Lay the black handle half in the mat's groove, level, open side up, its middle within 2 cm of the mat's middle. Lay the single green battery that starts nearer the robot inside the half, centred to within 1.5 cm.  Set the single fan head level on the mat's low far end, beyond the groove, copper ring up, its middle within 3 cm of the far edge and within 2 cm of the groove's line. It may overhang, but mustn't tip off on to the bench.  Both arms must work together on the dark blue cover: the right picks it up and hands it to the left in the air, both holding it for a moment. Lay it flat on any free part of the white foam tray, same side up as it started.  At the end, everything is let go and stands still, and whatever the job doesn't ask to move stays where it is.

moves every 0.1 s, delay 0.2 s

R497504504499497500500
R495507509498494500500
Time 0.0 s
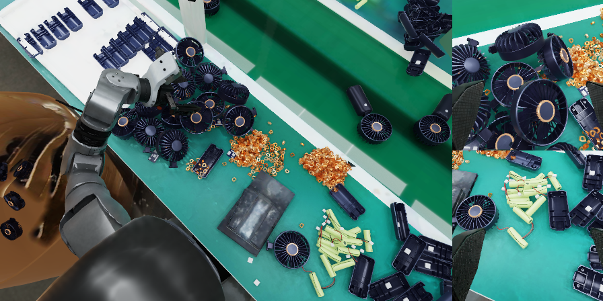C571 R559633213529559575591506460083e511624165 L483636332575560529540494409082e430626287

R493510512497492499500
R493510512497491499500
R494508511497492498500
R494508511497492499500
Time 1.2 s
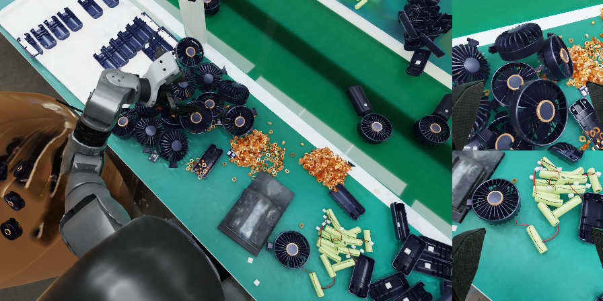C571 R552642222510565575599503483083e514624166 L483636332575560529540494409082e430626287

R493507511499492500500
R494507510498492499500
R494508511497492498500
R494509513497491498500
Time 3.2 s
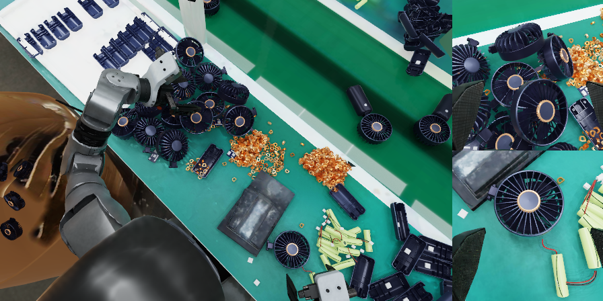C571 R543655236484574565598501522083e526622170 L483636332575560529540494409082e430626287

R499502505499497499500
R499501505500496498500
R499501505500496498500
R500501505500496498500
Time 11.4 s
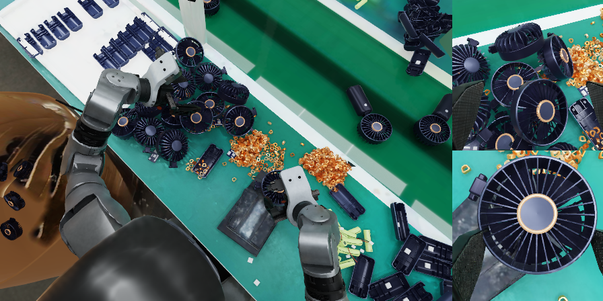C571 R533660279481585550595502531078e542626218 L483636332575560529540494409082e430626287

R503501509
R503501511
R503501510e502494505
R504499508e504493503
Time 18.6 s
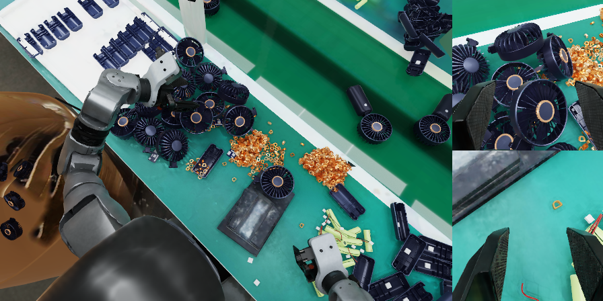C571 R545663249479578559595502532044e539619182 L483636332575560529540493409063e429625287

R510501482
R509501482501501499500
R509501483
R509501484501500500488 L500500500500500500495
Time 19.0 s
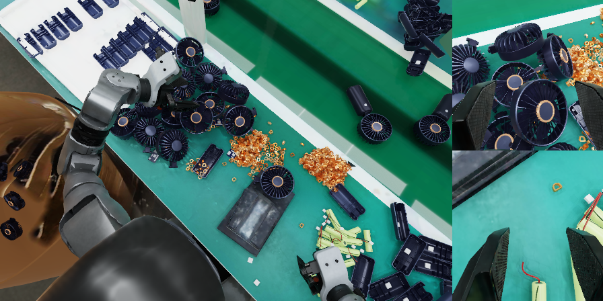C571 R547663244478576561595502532044e537617177 L483636332575560529540494409063e429625287

R508501485500500500488 L500500500500500500495
R508502485500500500493
R507502486
R507502487 Le496496500
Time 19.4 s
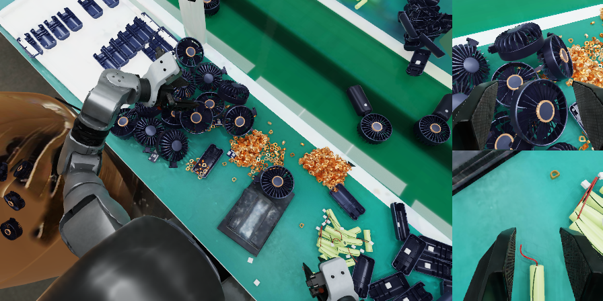C571 R549663240478575562595501532033e535616175 L483636332575560529540494409059e429625287

R506502487 Le496496499
R505502487
R505502488
R505502489
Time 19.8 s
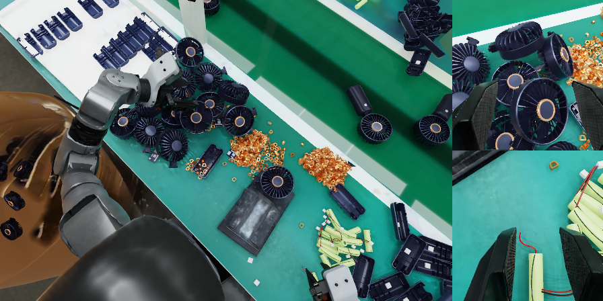C571 R550663237477574563595501533033e534616173 L483636332574560529540494409059e428624287

R505502489
R505503489499501500500
R504503489
R504502489
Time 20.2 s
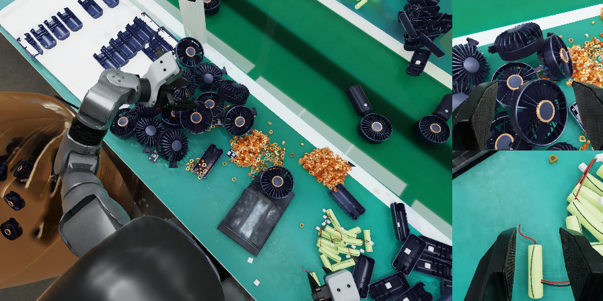C571 R551664235478574563595501533033e533615172 L483636332575560529540494409059e428624287

R503502489
R504502490
R504503490
R504503489
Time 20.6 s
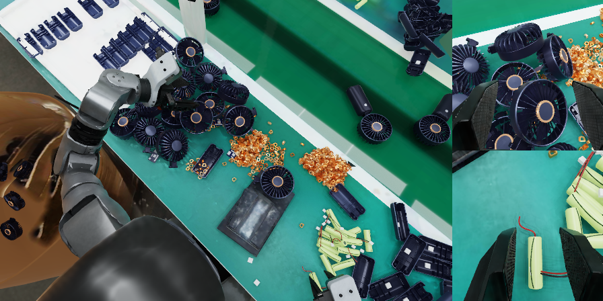C571 R552664233478574564595501533033e533615172 L483636332575560529540493409059e428624287

R503503489
R503502490499501500500
R502502492
R502502494
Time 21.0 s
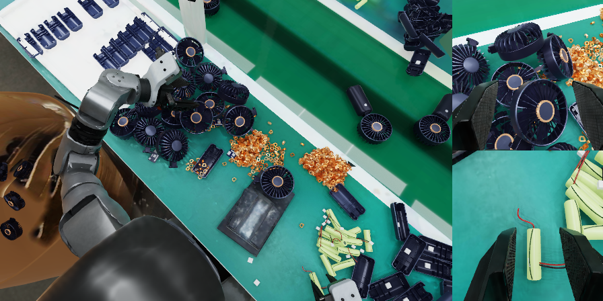C571 R553664231478574563594500533033e532615171 L483636332575560529540493409059e428624287

R501502494
R501503494
R501502495
R501502496
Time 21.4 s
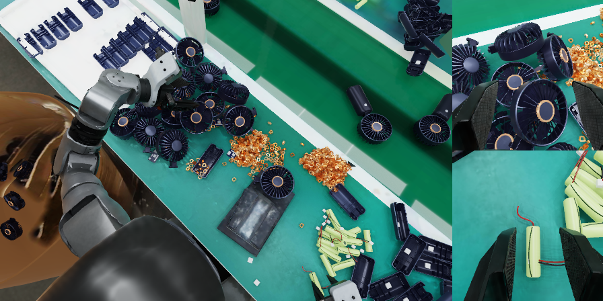C571 R553664230478574563595500533033e532614171 L483636332575560529540493409059e428624287

R500501497
R501501498
hold
hold
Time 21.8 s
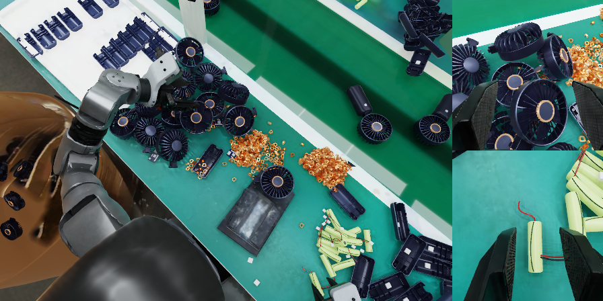C571 R553665229479575563595500532033e532614171 L483636332575560529540493409059e428624287

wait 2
Le500500500
L502501500501500500500e500500500
L504503500502500501500e500500500
L507505500503501501500e501501500
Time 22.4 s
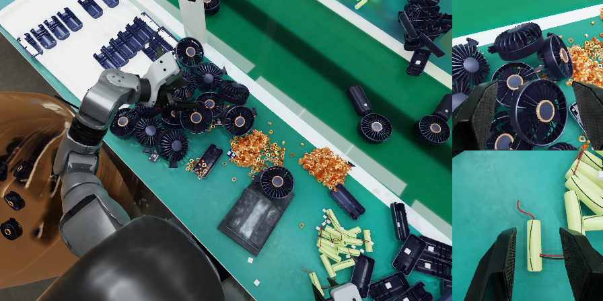C571 R553665229479575563595500532033e532614171 L483636332575560529540494409059e428624287

L510506499504501502500e501501500
L513507499504501502500e502502500
L516509497504501501500e502502500
L518508497505501500500e502503500
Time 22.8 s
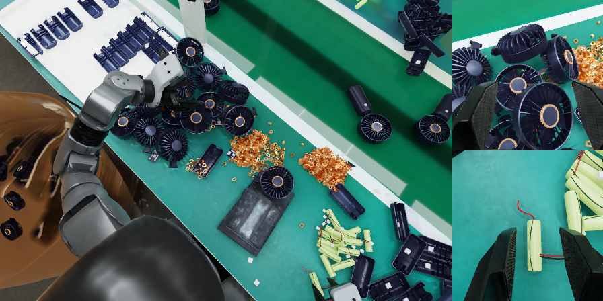C571 R553665229479575563595500532033e532614171 L485637333573560532541498409059e428624287

L520508495506501499500e502503499
L522509494506501499500e502504499
L523509492505500498500e503504499
L523509491504499498500e503504499
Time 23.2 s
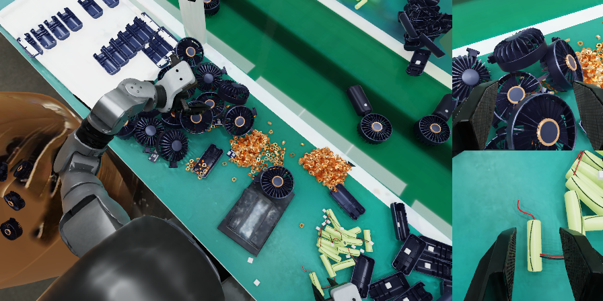C571 R553665229479575563595500532033e532614171 L490640333572559536541505409059e428625287

L523508489504498496500e503504499
L523508488503497496500e503504499
L522508487502496495500e503504499
L520509485500495495500e504504499
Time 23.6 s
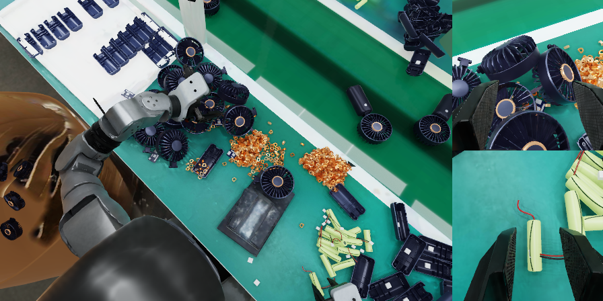C571 R553665229479575563595500532033e532614171 L497643330572555542544510411059e429626287

L518509484498494495500e503505499
L515510483497493496500e503505499
L512512483495492497500e503505499
L509512483495491497500e503505498
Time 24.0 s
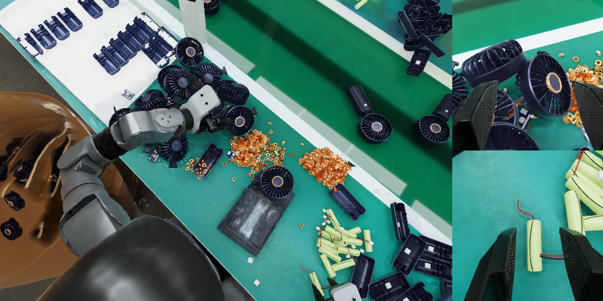C571 R553665229479575563595500532033e532614171 L502647327571552548551509415059e430627286

L506514482493490498500e503505498
L502515481493489499500e502504498
L499517480492489501500e502504498
L497517481491489502500e502504498
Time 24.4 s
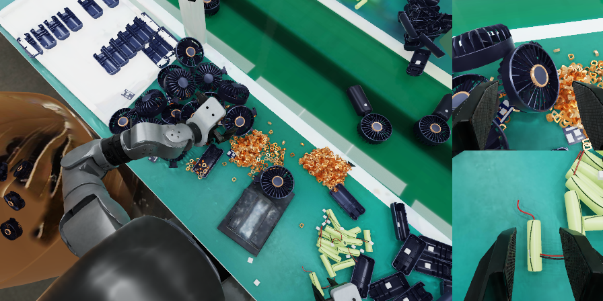C571 R553665229479575563595500532033e532614171 L504651322565553554562504422059e431628286

L495518481491490503500e502504498
L493518481491491504500e502504498
L492517481491491504500e502504498
L491516481491492505500e502504498
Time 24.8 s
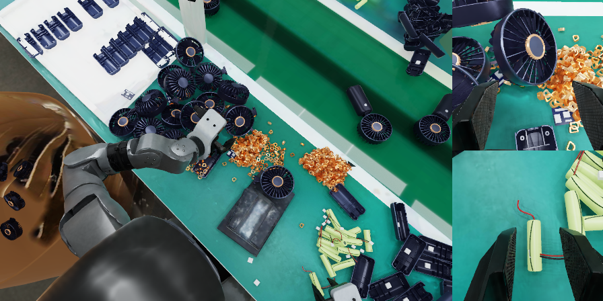C571 R553665229479575563595500532033e532614171 L501657317555561558573501431059e431629286

L491515482492493505500e502503498
L492513483493494505500e502503498
L494511485494495504500e502503499
L496508487496497503500e502503499
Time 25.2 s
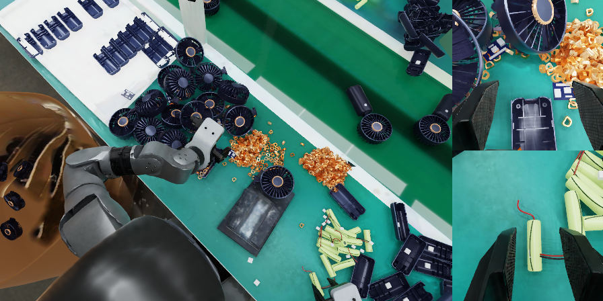C571 R553665229479575563595500532033e532614171 L497662313544569558580500440059e431630285

L499504491497499501500e501502499
L501502493e501502499
L502501495
L503500496
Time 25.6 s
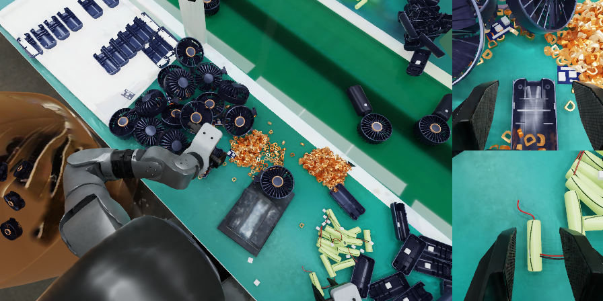C571 R553665229479575563595500532033e532614171 L495664310538573557582501443059e431630285

L503500496
L503500496
L503499497
L502500498
L501500498
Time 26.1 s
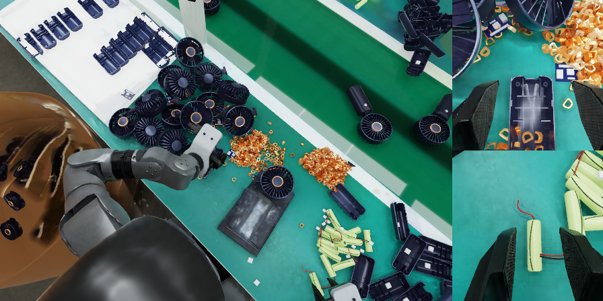C571 R553665229479575563595500532033e532614171 L495665309539573557582501443059e431630285

hold
hold
hold
hold
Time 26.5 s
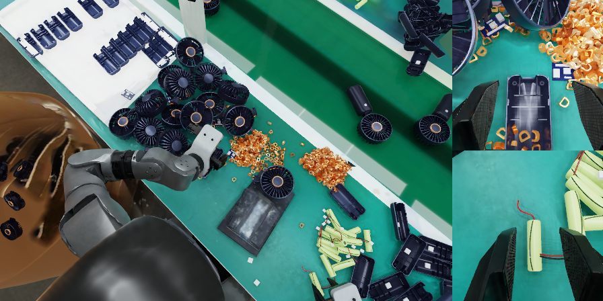C571 R553665229479575563595500532033e532614171 L496664309539573556582500443059e432631285

L499507501
L498513501500499500500
L497515503
L498512504
L499507504
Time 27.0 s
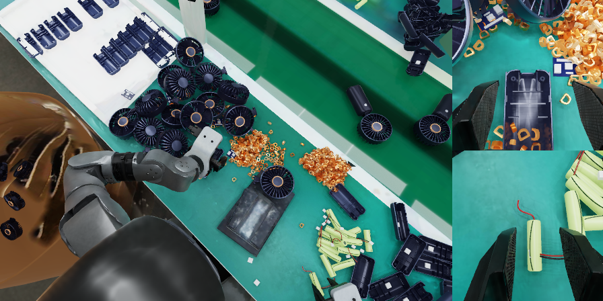C571 R553665229479575563595500532033e532614171 L495667308539574555582499443059e431631284

L499506502
L499507501501499501500
L499508501
L499508502
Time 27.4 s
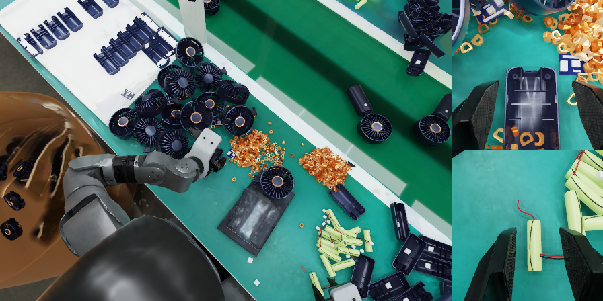C571 R553665229479575563595500532033e532614171 L495670309539573556582500443059e431632283

L500507503
L500505502
L499502501
L499500501501500500460
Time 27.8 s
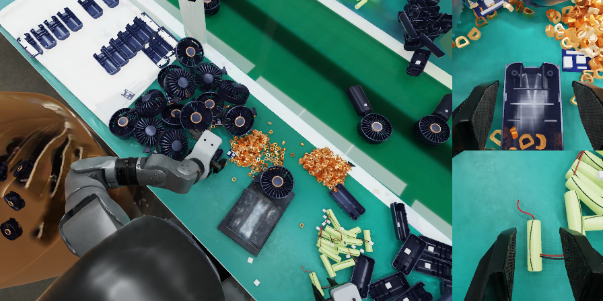C571 R553665229479575563595500532033e532614171 L495673309538574556583500444059e431633282

L500500501501500500460
L500499501501500500460
L500499501501500500460
L500499501500500500460
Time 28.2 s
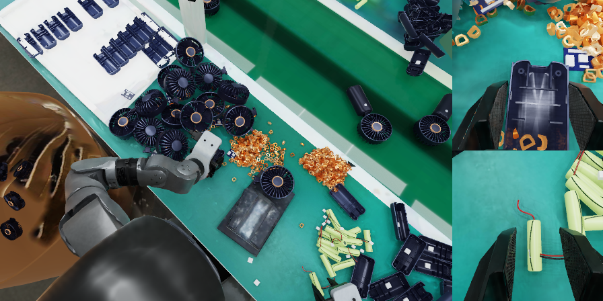C571 R553665229479575563595500532033e532614171 L495673309538574556583500444043e431633282

L500499501500500500460
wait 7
L501488499
L501477499
L507471490499500498490
L513473481498501498490
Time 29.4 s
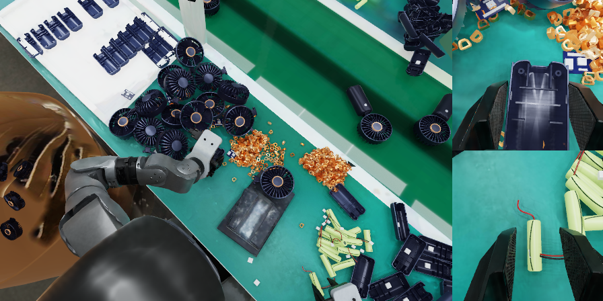C571 R553665229479575563595500532033e532614171 L495671309538573557583501444043e432633282

L519484470497501497490
L521494465496502497490
L520502465495502497490
L521501468497502497490
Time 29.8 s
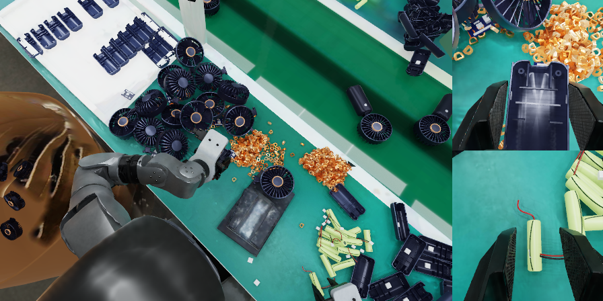C571 R553665229479575563595500532033e532614171 L500662303541573555582497443043e436634284

L522502467498501497490
L522502467498501497490
L522503469498500498490
L524503471498500498490
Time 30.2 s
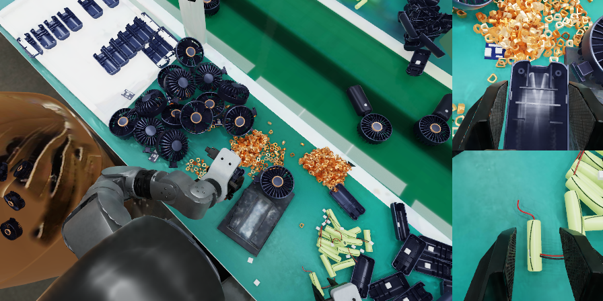C571 R553665229479575563595500532033e532614171 L509662291546573550581489442043e445641279

L524503472
L515504481
L513503486501500500490
L512502490
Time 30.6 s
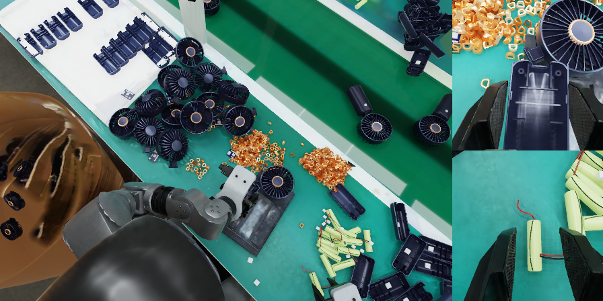C571 R553665229479575563595500532033e532614171 L517662281548573548581484443043e453646272

L515502485499500499490
L513502486
L511501488e510503481
L509501489e508503480
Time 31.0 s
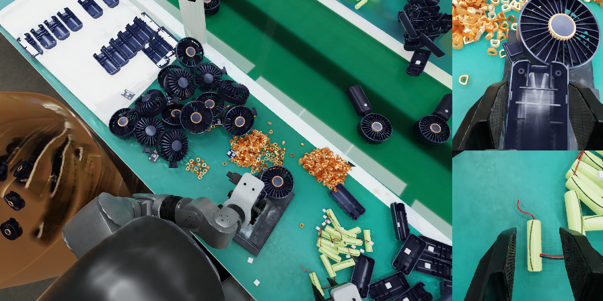C571 R553665229479575563595500532033e532614171 L521663278547573549581485444043e458647267

L508500491
L507501493501500500490
L509500490
Re500500500 L508499491e505500490
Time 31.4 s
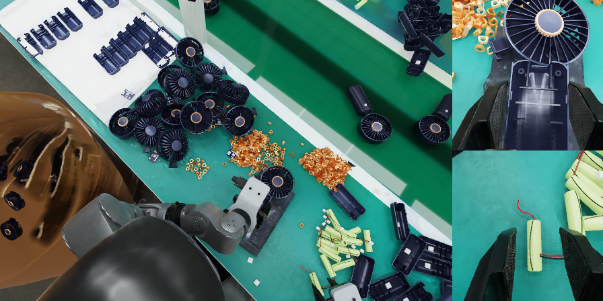C571 R553665229479575563595500532033e532614171 L523664276547573549582485445043e460648262

L506499491e504500488
L504499492
L503499494
L503499494
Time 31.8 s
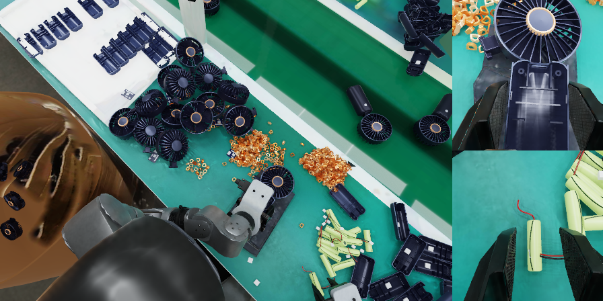C571 R553665229479575563595500532033e532614171 L525664275547573550582484446043e462648259

L503499493
L503499493
L503499493
L502500494
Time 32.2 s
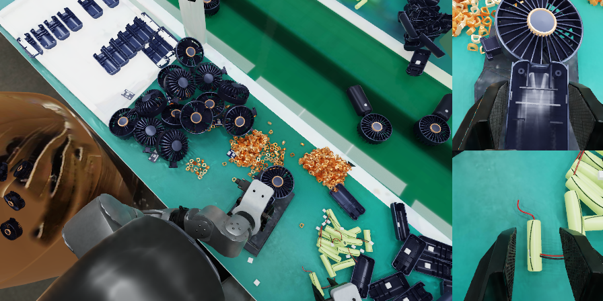C571 R553665229479575563595500532033e532614171 L525664275547573550583485446043e462648259

L501500496
L501500498
hold
hold
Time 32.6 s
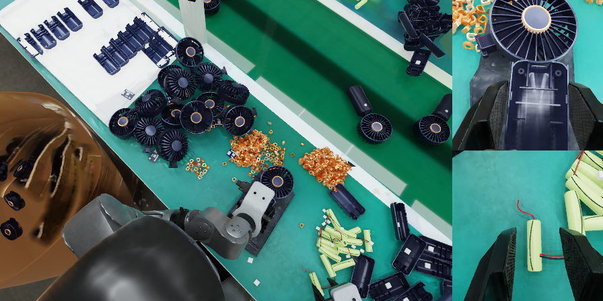C571 R553665229479575563595500532033e532614171 L525664274547573549582484445043e462648258

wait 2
L500502499
L500505499
L500507499
L499508500
L499509500
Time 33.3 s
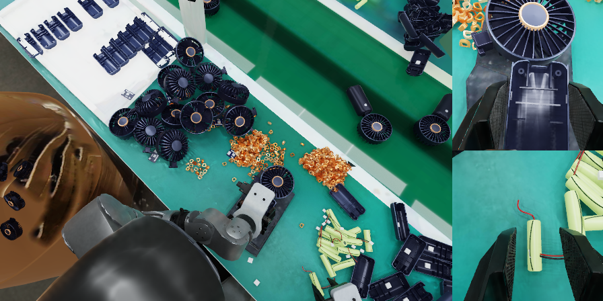C571 R553665229479575563595500532033e532614171 L526664273548573549582484445043e462648258

L499506500
L499504501
L499502501
L498501501500500500514
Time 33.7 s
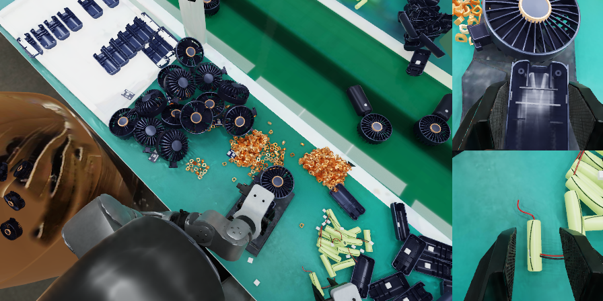C571 R553665229479575563595500532033e532614171 L526667273548573549582484445043e461648258

L498501501500500500514
L499501501500500500513
hold
hold
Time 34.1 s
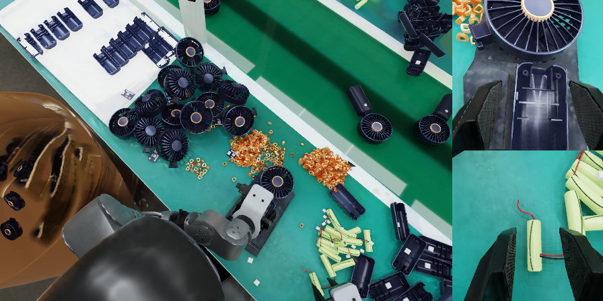C571 R553665229479575563595500532033e532614171 L525667273548573549582484445054e461648258

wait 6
R499505502502499501500 L500494500500502500500
R498511504503499501500 L500488499500503500500
R497516505504499502500 L500483499500505500500
R497513502 L500488499500503500500
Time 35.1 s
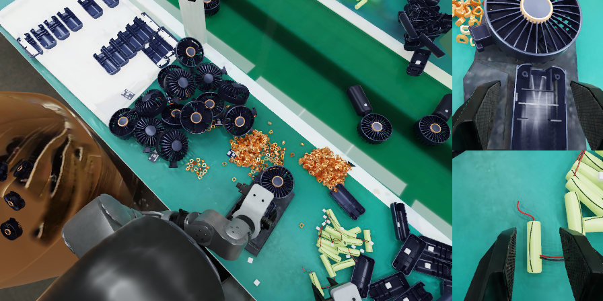C571 R553665230478574564595500532033e532615171 L526666274548573549581484444056e461648258

R498512501 L497490501500508500500
R498513500 L493491504501513500500
R498513501501500501500 L493491505501515499500e490500509
R498514500 L492492505501516498500e487500510
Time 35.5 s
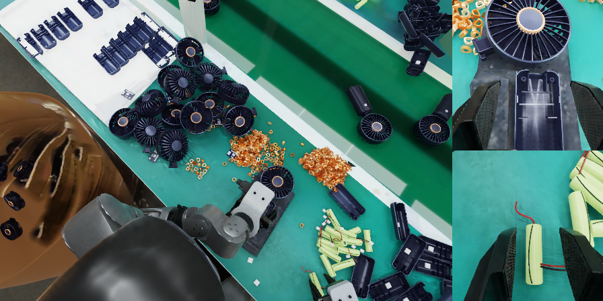C571 R553669231477572566594500533033e531619173 L525662274551572546577485438056e461648260

R498514499 L491493506501518498500
R498511499 L492495506502516499500
R498507499 L492494504501517498500
R498503500 L491494505501518498500
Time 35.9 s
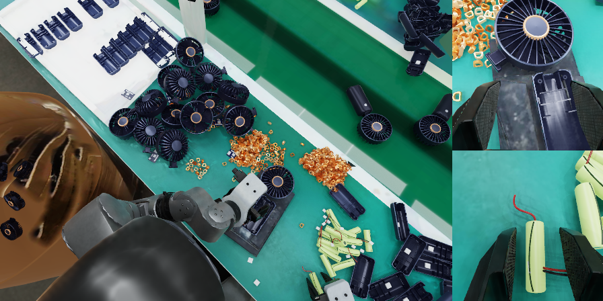C571 R553674231477571566595501533033e531622174 L521660277560571538564487424056e456647266

R498502501 L492495506501514498500
R498501501500500500467 L493494505501516498500
R498501501500500500467 L492494506501518498500
R499501500500500500481 L491495508502514499500
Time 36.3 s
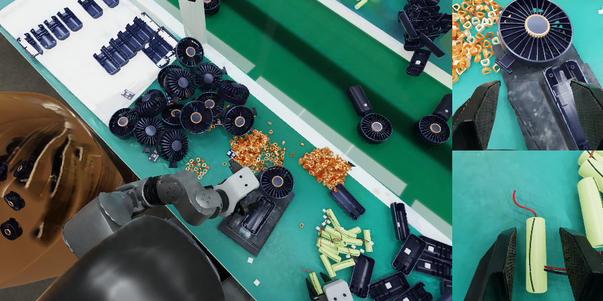C571 R552674231476571566594501533026e531622174 L519659278567569526548487413056e450645274

R498501499500500501486 L493494506501515498505
R498501499500500501486 L491493507502517497505
R499501499500500500486 L491495510503513499500
L492494511503513498500
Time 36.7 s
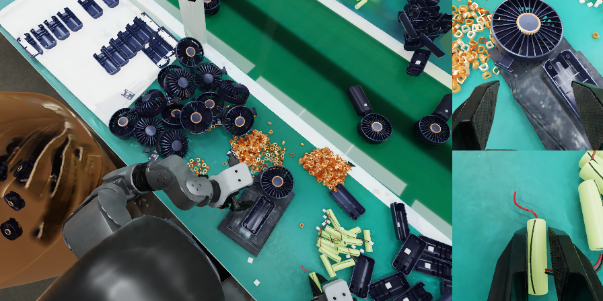C571 R552674231476571566594500533014e531622174 L516658279572568512529487405059e444641280

L491494511503516498500
L491495514504512499500
L493494513503512498500
L494493512502513497500
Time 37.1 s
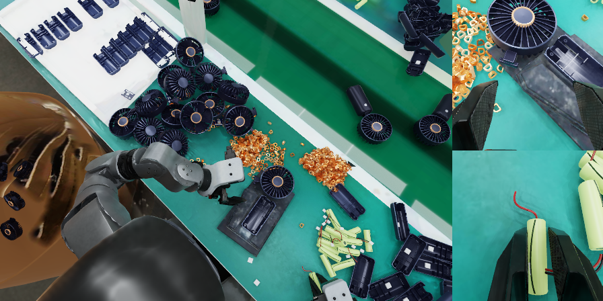C571 R552674231477571567594500533014e531622174 L512657281573568499509489401060e438635285

L492494516504511498500
L494494513503511497500
L494494512503511497500
L494494513504511498500
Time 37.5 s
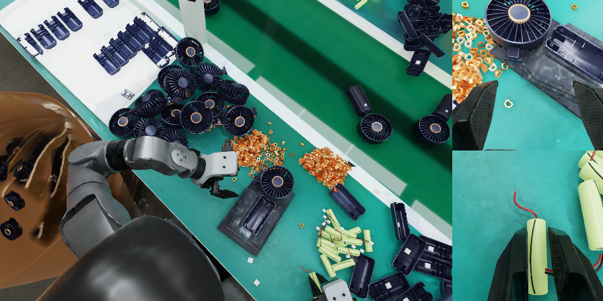C571 R552674231477571567594500533014e531623174 L509656283574567488492490401060e433628288

L495494512504509498500
L495495512503508498500
L496494512503507498500
L496495513503506498500
